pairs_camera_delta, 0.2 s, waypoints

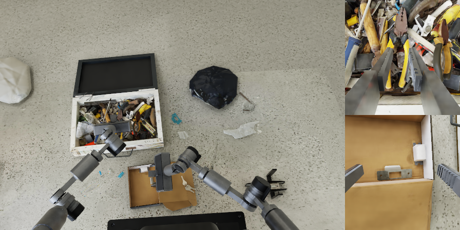R -95 288 1346, -41 29 86, -9 -95 28, 86. L -274 42 1420, -4 -11 99, 99 -11 3, 19. Camera 1428, -1 -46 -89

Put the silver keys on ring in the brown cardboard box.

R: position x=+23 y=+6 z=+8 rotation rx=-3.7 ry=+3.5 rz=+6.3 grip=-1 | L: position x=+0 y=+0 z=+0 rotation rx=-0.1 ry=+0.1 rz=-0.1 grip=-1
